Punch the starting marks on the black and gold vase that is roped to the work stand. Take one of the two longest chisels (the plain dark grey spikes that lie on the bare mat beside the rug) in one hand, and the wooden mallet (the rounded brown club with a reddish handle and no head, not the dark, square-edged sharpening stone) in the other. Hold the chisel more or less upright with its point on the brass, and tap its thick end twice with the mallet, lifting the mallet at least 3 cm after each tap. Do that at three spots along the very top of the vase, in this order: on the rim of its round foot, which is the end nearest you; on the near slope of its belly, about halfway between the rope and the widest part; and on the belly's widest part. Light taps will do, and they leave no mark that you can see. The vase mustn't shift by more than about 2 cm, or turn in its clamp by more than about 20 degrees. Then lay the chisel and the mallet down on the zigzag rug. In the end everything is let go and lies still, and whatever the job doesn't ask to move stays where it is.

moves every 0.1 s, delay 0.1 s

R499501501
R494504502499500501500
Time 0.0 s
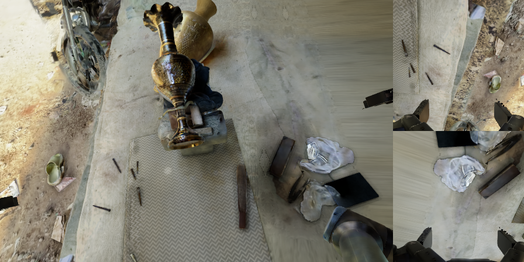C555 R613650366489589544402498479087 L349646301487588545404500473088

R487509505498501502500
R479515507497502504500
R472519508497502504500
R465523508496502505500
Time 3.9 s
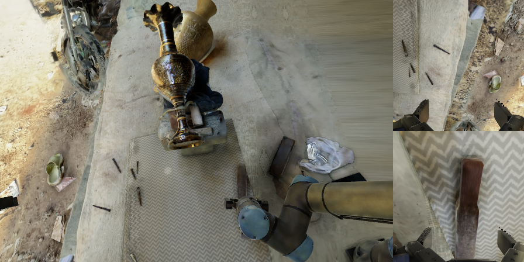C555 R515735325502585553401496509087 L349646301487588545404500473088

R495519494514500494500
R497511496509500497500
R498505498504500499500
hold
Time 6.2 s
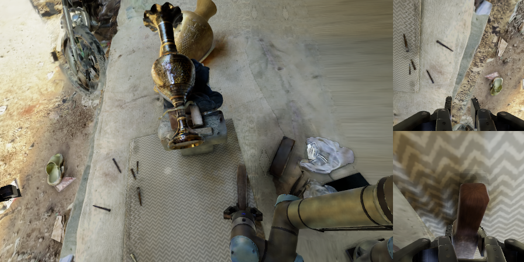C555 R514740323506577564400500509034 L351651316488590542405501469029

L514543578494493496500
L517555583494492497500
L518566583493492497500
L520576581493491497500
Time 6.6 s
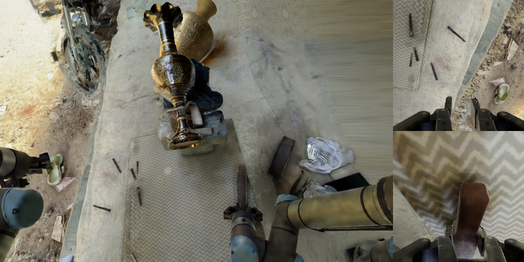C555 R514740323506577564400500509034 L356670345488594533408503460029

L520584576493491497500
L520590568494491497500
L519591559494492498500
L517588549495493499500
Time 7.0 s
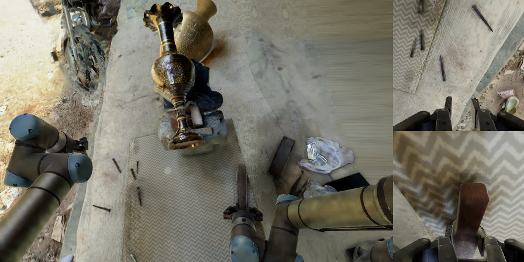C555 R514740323506577564400500509034 L363701370489596524414502450029

L516581539495494499500
L513570529496495499500
L509554520497496499500
L506534511498497500500
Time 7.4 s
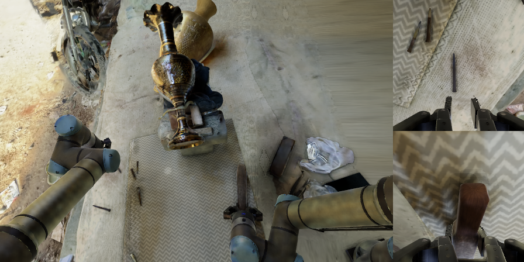C555 R514740323506577564400500509034 L368728382488598518417500444029

L502515505
L501504502
hold
hold
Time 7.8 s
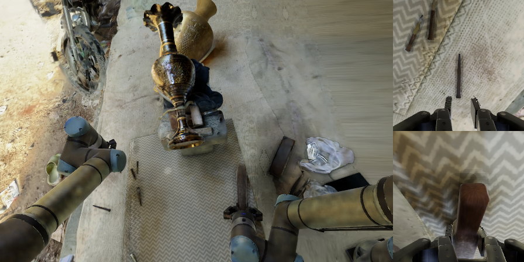C555 R514740323506577564400500509034 L368732383488598517418500443029

hold
L501512499497501497500
L505536496490501489500
L508557492484501482500
L507552492485500483500
L504528495492500491500
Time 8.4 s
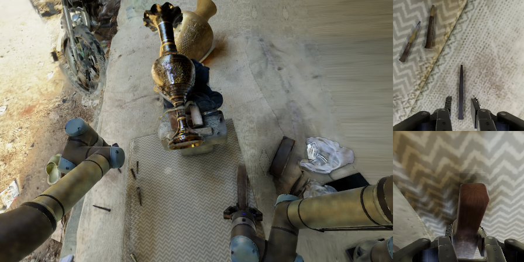C555 R514740323506577564400500509034 L370747381505600502418505443029

L501507499498500497500
hold
hold
hold
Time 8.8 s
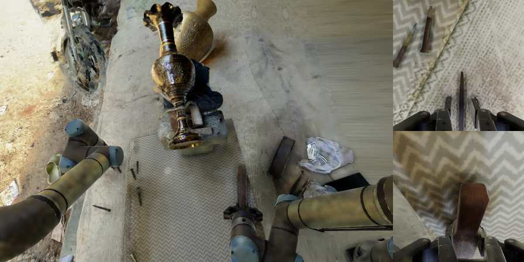C555 R514740323506577564400500509034 L371749381508600500418507443029

hold
L500501500
L500502500
L500502500
L500503499
L500503499
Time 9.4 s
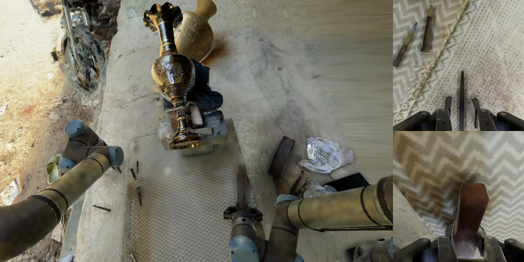C555 R514740323506577564400500509034 L371749381508600501418507443029

L500503499
L500502499
L500502499
L500503499
L500503499
